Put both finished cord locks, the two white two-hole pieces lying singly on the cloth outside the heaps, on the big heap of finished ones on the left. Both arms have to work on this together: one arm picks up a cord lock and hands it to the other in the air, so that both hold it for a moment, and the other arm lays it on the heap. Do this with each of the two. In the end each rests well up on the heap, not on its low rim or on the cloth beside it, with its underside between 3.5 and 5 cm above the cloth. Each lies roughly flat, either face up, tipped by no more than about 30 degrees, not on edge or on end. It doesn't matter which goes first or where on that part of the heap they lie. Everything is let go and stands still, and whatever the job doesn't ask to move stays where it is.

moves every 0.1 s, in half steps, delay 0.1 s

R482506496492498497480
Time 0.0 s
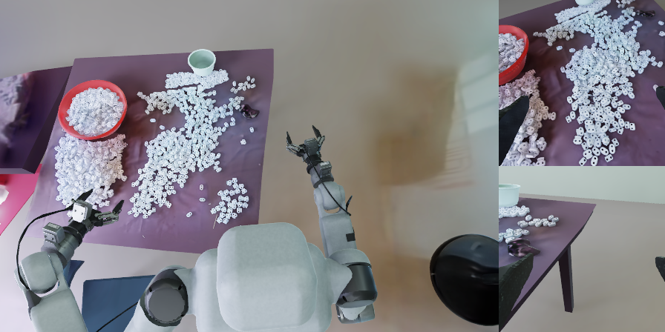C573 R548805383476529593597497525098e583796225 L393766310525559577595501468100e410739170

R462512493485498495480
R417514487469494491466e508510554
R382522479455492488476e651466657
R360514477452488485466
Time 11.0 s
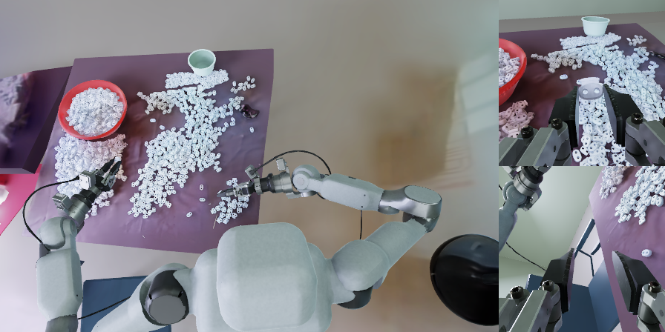C573 R477797312405528486518584551036e629748290 L381790345528546585596483478021e386740197

R550540437550494469500 L385550530467464514490e466480547
R550538437550494469500 L387552531467464514490
R550540437550494469500 L384554532467464516490
R549538435549494471500 L390556532469468514490
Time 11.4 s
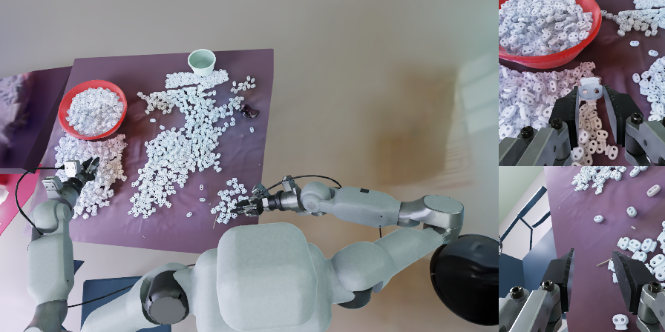C573 R490809300418557503534546582036e638740281 L354802353497569573599493511021e378731211

R551542431549494471500 L391560531470470512490e449404611
R549544430547496470500 L412564519480480508490e459392606
R546544432543496471500 L428564510487490508490
R525556443529496479500 L451562493490494503490
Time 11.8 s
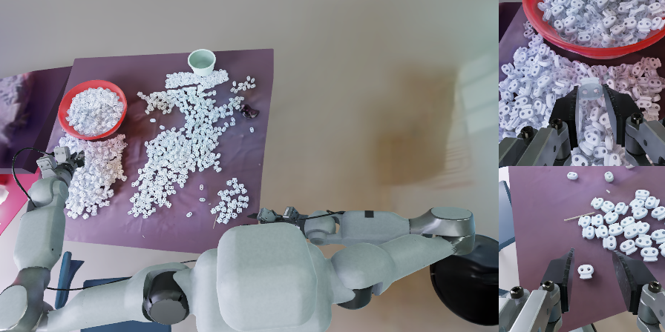C573 R500818292430568523538508592036e640740275 L340812358485575564597498524021e371718227

R508570460518498485500e484556492 L469542493494500504490
R499560480507498492500e484548496 L486522493
R496542492 L494512494
R497518503 L499504497
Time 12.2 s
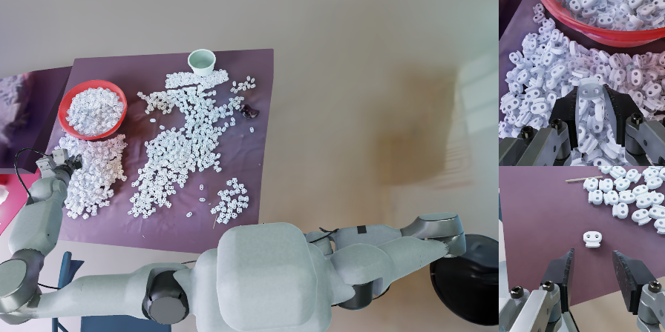C573 R500829287434571527537499593036e638746274 L336816358484576562597501524021e370710236

R499508502
R500502500
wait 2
R488506504 L497510501
R478510507 L497520503
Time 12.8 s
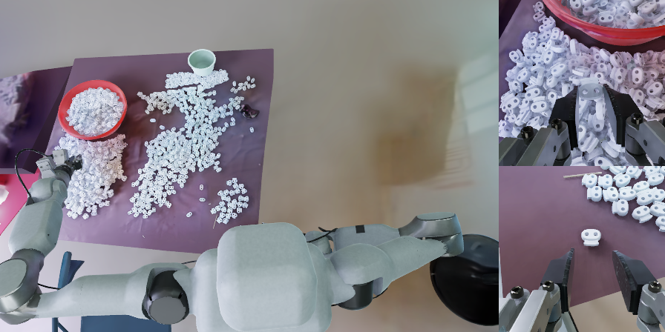C573 R499829287434570527537499593036e636749275 L336817358484576563597500524021e370709239

R467518514 L493536502
R460526517 L491546501
R469530514 L492546497
R483532511 L495538496
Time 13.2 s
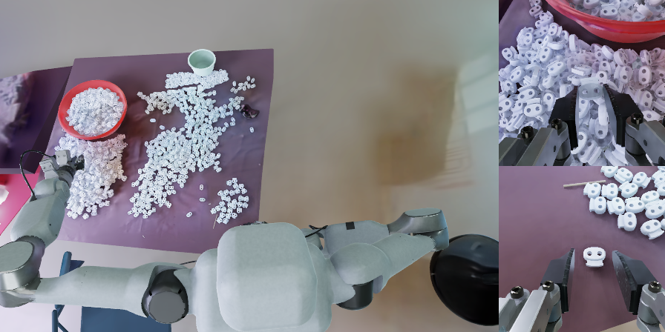C573 R492833290434570527537499593036e632755279 L335824359484576563597500524021e371706247

R494528506 L498524499
R495518502 L498514499
R497508501 L499504502
hold
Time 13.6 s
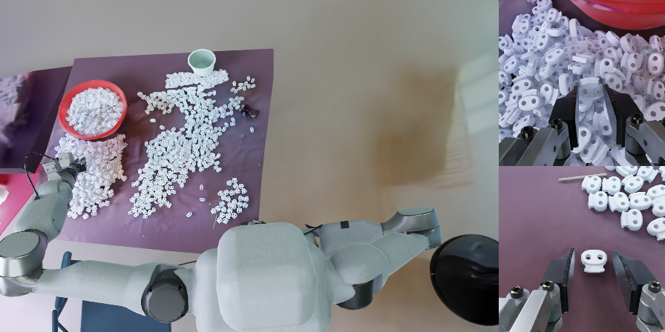C573 R491837290434571527537499593036e629758280 L334828358484577562597501524021e371706252

L501498504
hold
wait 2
R500500500500500500475 L500500500500500500514
R500500500500500500475 L500500500500500500513
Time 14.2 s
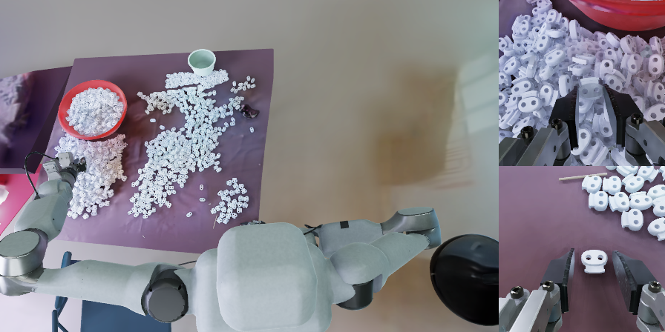C573 R491837290434570527537499593025e629758280 L334828359484577562597501524026e371706252

R500500500500500500482 L500500500500500500510
R500500500500500500491
R500500500500500500491
R500500500500500500491
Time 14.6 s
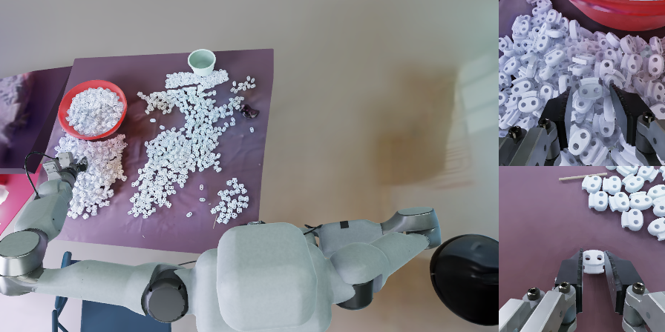C573 R491837290434571527537499593021e630757280 L334828359484577562597501524032e371706250

hold
R500482500 L500484500
R500464500 L500466500
R490422509491502507490 L518432496506504496500
R480392520482504515490 L539408491511510493500
R460396541471508528490 L577412488526520488500
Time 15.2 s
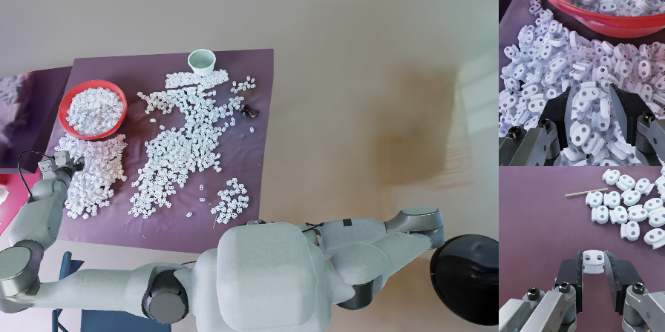C573 R488822291430568520538514591021e631754281 L339816355489575565599499517032e373716231

R450420550459510536490 L611418493538528484500
R453440566457514536490 L615428482538528482500e546582391
R454446568456514533490 L610434474533532486500e538536420
R452444561455512535490 L609448463530532488500
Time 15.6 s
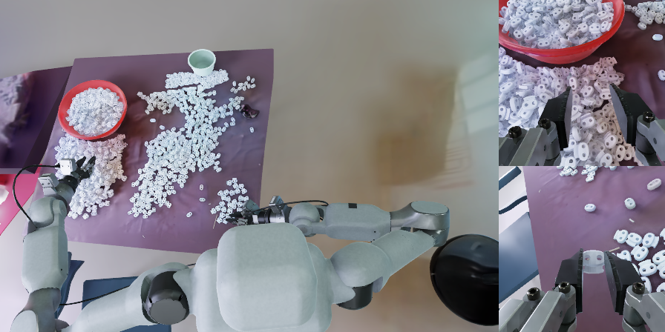C573 R478809299416554506537549579021e631752283 L359803352511559580599488496032e379734208

R451444563455514535490 L609450463530532488500
R452448561454514534490 L610452461530532488500
R449446558455512535490e466546505 L609450463530532488500
R452448557454514534490e463552502 L607454462530532488500
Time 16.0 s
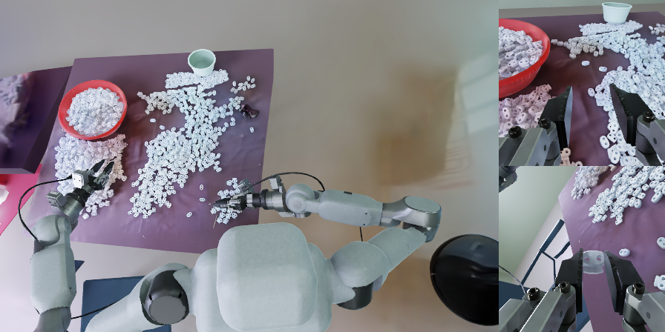C573 R466795312404527499523584549021e625759286 L385791343539535585592483465032e385740198

R452448555451514535490 L609454463530534488500
R453448553454512534490 L612456462528534487500
R451450552454512534490 L611454464529532485500
R450448550453512536490 L611452464531532486500
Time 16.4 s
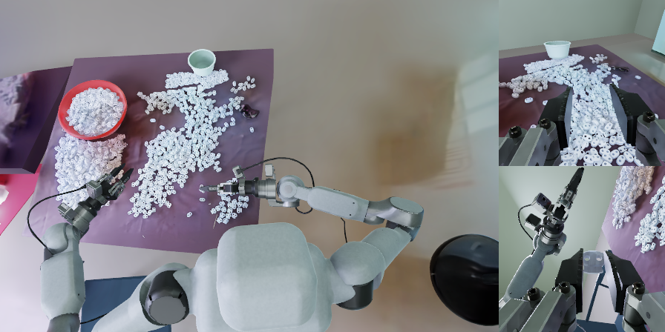C573 R456782322400501503501599514021e615770287 L407781335561512578579485440032e389745196

R450448550451512535490 L611454464531534486500
R452450551452512534490 L611454470528532487500
R453450549454512534490e430560481 L610456474528530489500
R460458541462510529490e437554479 L596464492521522490500
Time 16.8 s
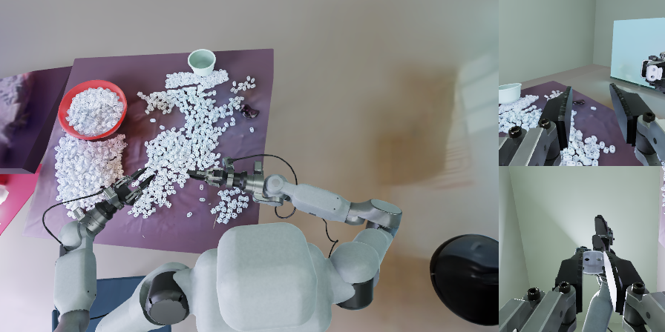C573 R446771332403479514477595481021e603780286 L429772329577492563563493423032e390751198

R469466533470508525490 L578474513511512493500
R480476525479506516490 L553484519505506498500
R486488514487502508490 L535492515
R495494507494500504490 L516496510
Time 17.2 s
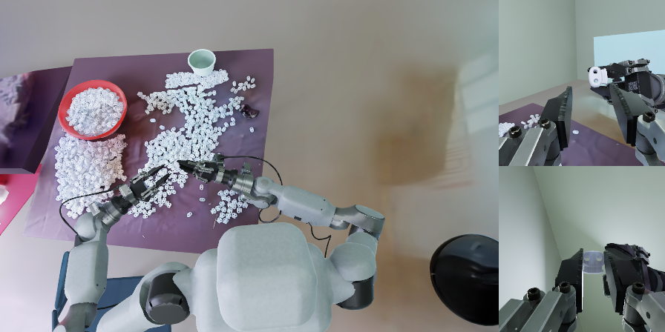C573 R442767336406471521466589469021e596785284 L438769332579488560560495420032e390753201

L508498503
hold
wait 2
L509496503
L517494506
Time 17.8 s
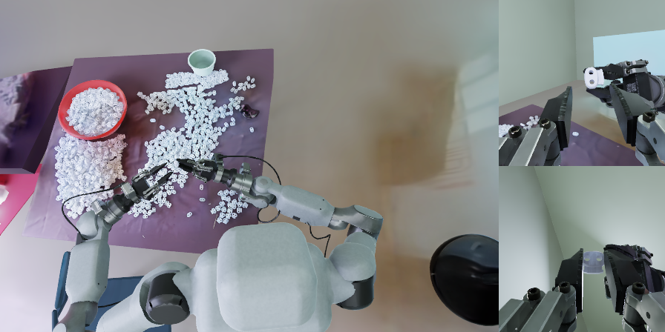C573 R442767337407471521466589469021e595786284 L439769332579488560560495420032e389754202

L526492510
L529492513499502502500
L524492511
L514494507
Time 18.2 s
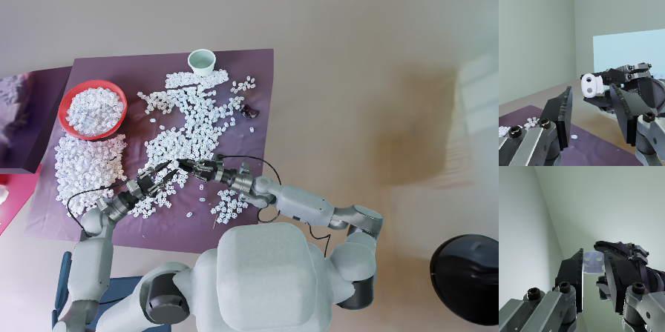C573 R442767337407471521466588469021e595786284 L444767335580489559559495420032e389754203

L508500503
hold
hold
hold
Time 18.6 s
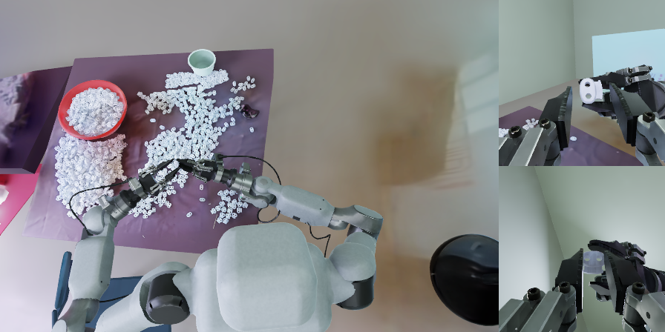C573 R442767337407471521466588469021e595786284 L444767335580489559559495420032e389754203

L500500500500500500477
L500500500500500500477
L500500500500500500483
L500500500500500500492
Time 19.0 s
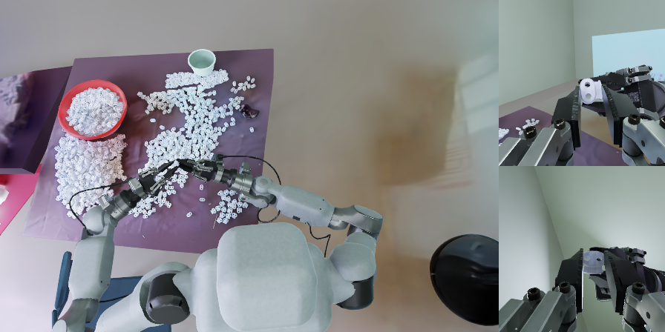C573 R442767337407471521466588469021e595786284 L444767335580489559559495420018e389754203

L500500500500500500492
L500500500500500500492
hold
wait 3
R500500500500500500516
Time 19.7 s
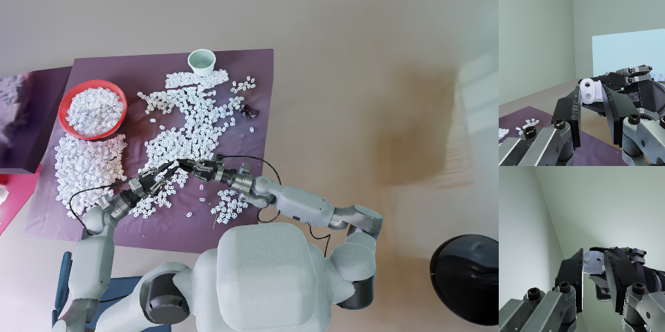C573 R442767337407471521466588469021e595786284 L444767335580489559559495420018e389754203

R500500500500500500516
R500500500500500500512
hold
hold
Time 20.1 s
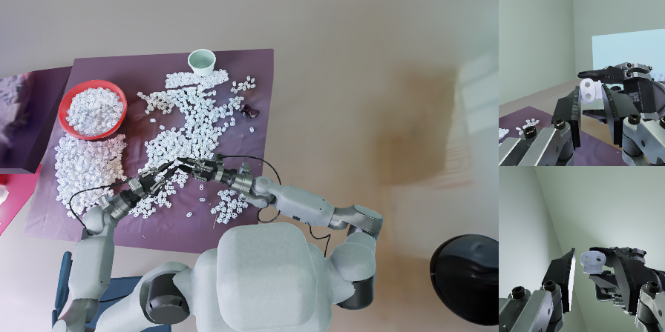C573 R442767337407471521466588469035e596785283 L444767335580489559559495420018e389754203

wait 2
R514506497 L486492493
R528510493 L472484483
R557520489 L430488477492490504490
R579524482 L394500474482480508490
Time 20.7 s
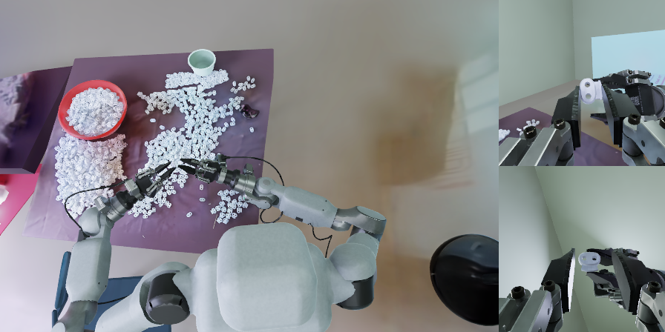C573 R448768335407470521465588469035e601784281 L438765332579491561561494421018e389751200

R579528482 L377528487474470512490
R566522483e551484459 L372550500469462514490
R543512488e532490471 L372560507465460515490
R530508494 L373556505465462515490
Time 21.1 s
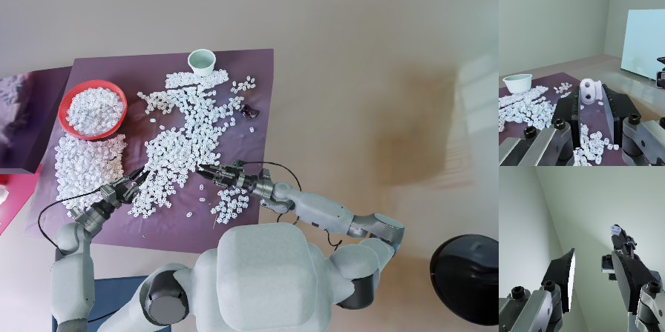C573 R462773332407471521466588469035e611781275 L410775332558516579581484444018e392743190

R512502496 L375554506467462516490
R504502499 L372558507467460516490e505484485
L375558506467462516490
L376554506467462514490
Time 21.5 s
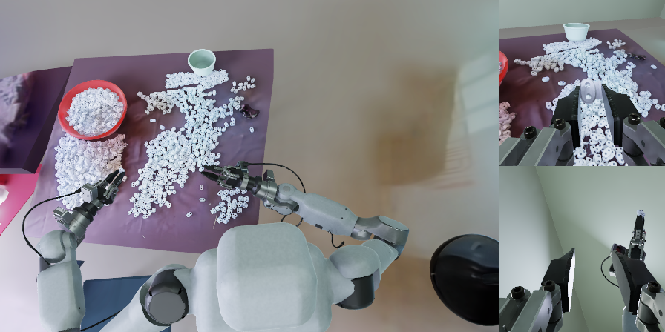C573 R463774332407471521466588469035e612780274 L387787334535539585594482470018e392739187

L376554506467462514490
L378552507467464514490
L376554506467464516490
L376552508467464516490
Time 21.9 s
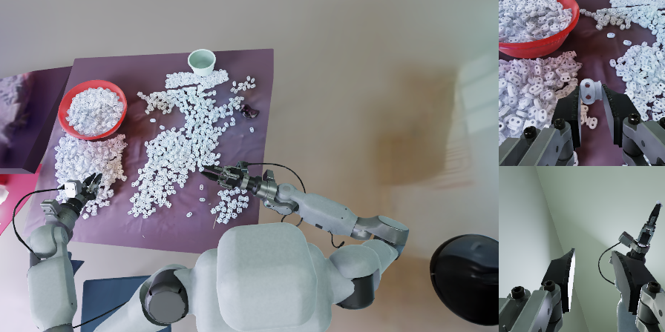C573 R463774332407471521466588469035e612780274 L361799335506563578599489501018e387735193

Re505492510 L386556510470466512490
Re505492510 L390560511472470511490e447450575
L413562511482480508490e453442572
L431564507489490507490
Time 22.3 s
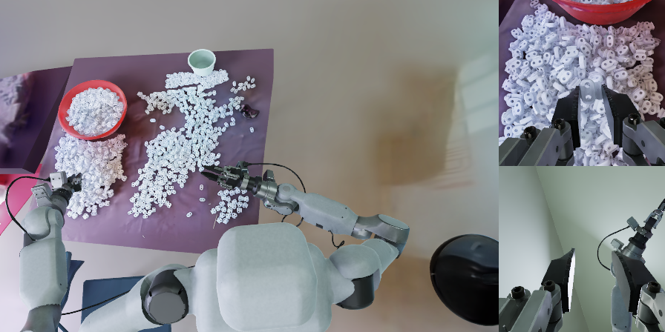C573 R463774332407471521465588469035e613779275 L339811339485575564597499523018e379729205

L455556494493496502490
L469536497
L487514502
L496506501e495488509
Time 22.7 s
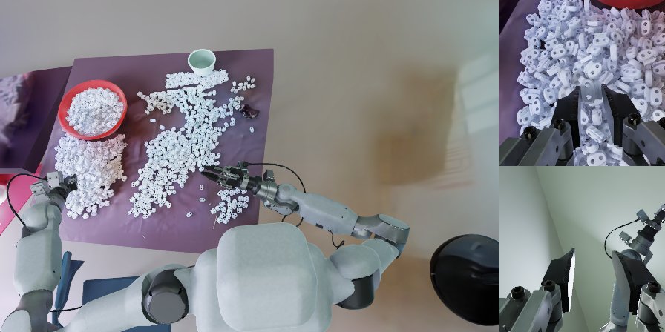C573 R463774332407471521466588469035e613779275 L334818338484577562597501524018e375725211

L499500502e496490505
hold
L496498499
L496498499
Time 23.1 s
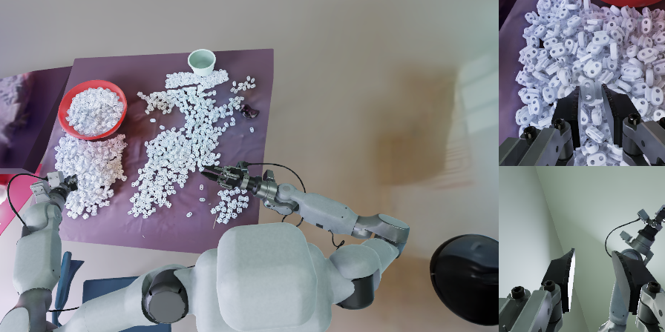C573 R463774332407471521466588469035e613779275 L334818338484577562597501524018e375724212

hold
hold
hold
L499508504
L500518506
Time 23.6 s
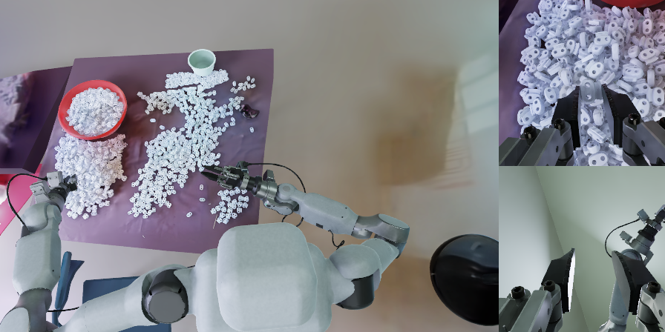C573 R463774332407471521466588469035e613779275 L333819339484576563597500524018e374723214

L501532509
L500540511
L498540506
L498536499
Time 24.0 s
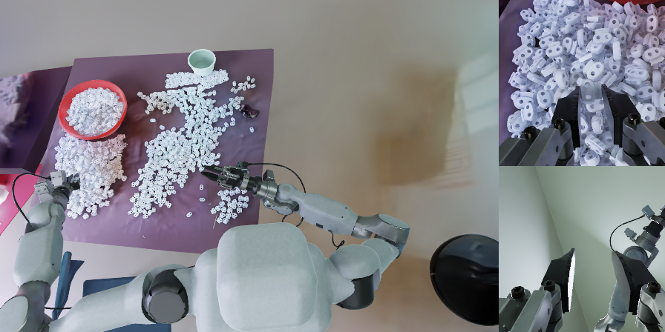C573 R463774332407471521466588469035e613779275 L333825341484576563597500524018e373721219

L499524497
L499514497
L500506500
hold
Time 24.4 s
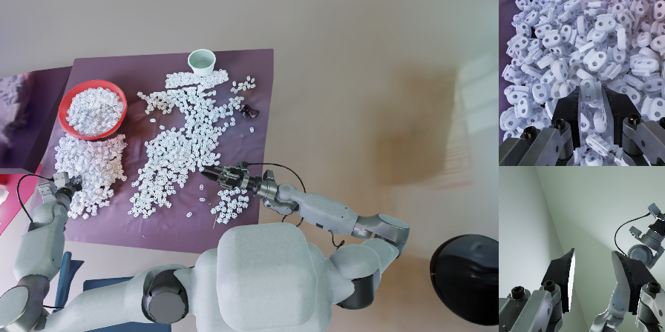C573 R463774332407471521466588469035e613779275 L333828340484577562597500524018e372719222

hold
hold
L502500501500500500516
L500500500500500500516
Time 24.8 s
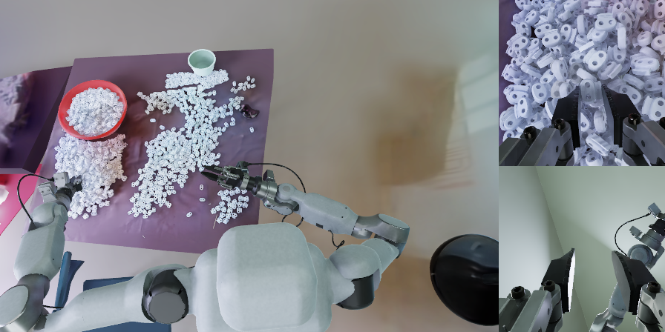C573 R463774332407471521466588469035e613779275 L333828340484577562597501524020e372719222

L500500500500500500512
hold
hold
hold
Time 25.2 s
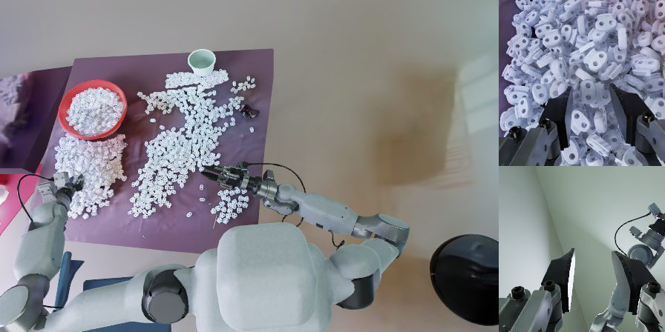C573 R463774332407471521466588469035e613779275 L333828340484577562597501524032e372720220

hold
L500488500
L500476500
L502450494
L504432484
L503432480
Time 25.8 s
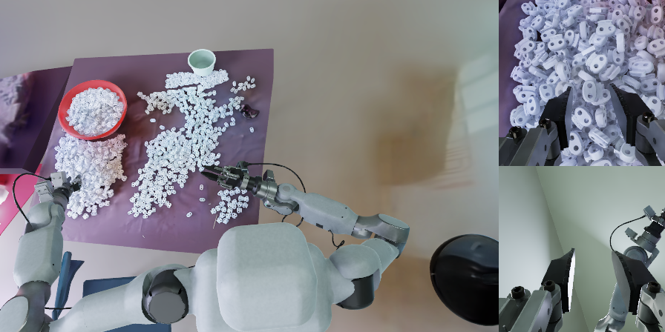C573 R463774332407471521466588469035e613779275 L333820338484577561597501524032e374723214

L504442482
L504462484
L503476491e503486486
L502488494e499482497
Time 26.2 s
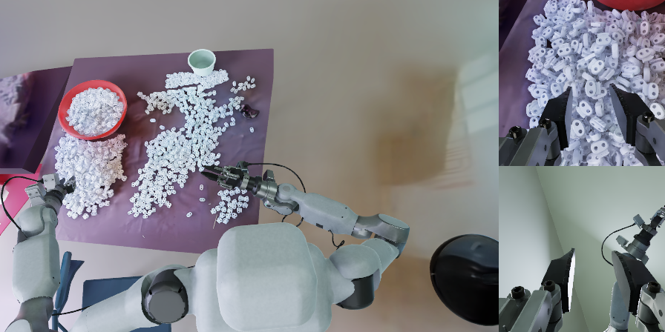C573 R463774332407471521466588469035e613779275 L334812335484576563597500525032e377726206

hold
hold
hold
hold
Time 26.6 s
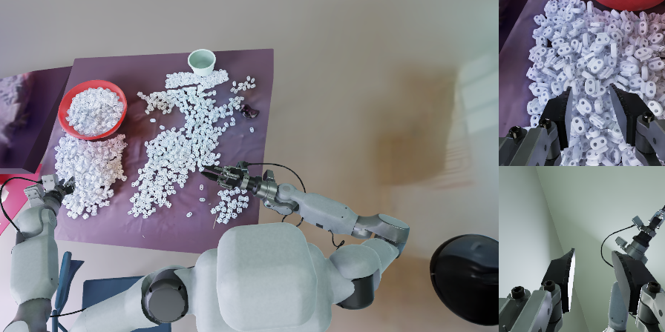C573 R463774332407471521466588469035e613779275 L334812334484577562597500524032e377724206

hold
hold
hold
hold
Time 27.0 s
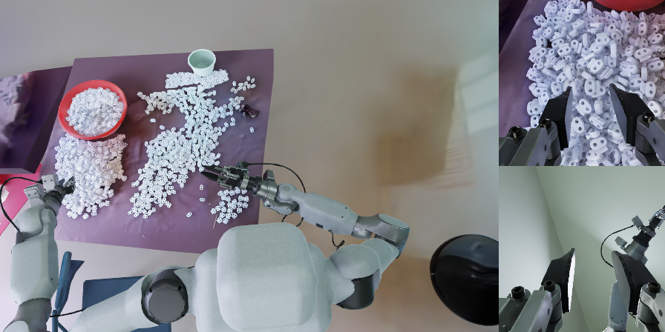C573 R463774332407471521466588469035e613779275 L334812334484577562597501524032e377724206

hold
hold
hold
hold
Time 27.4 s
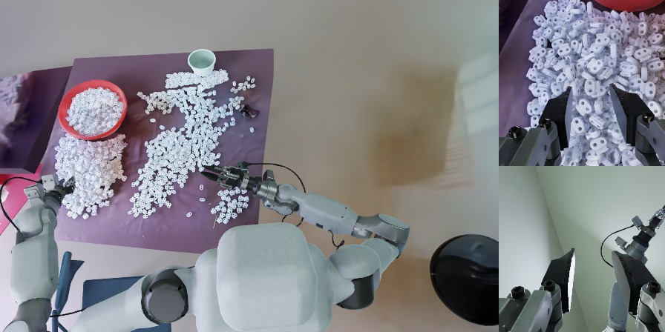C573 R463774332407471521466588469035e613779275 L334812334484577562597501524032e377724206

hold
hold
hold
hold
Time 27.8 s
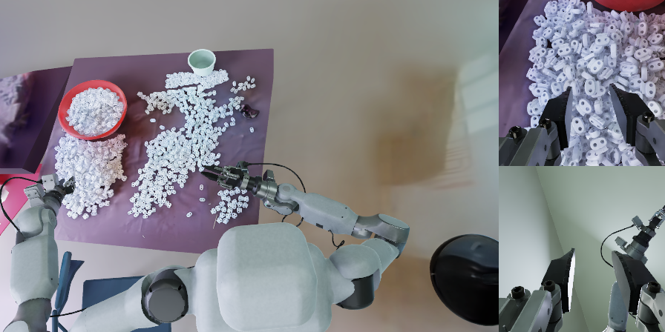C573 R463774332407471521466588469035e613779275 L334812334484577562597501524032e377724206

done
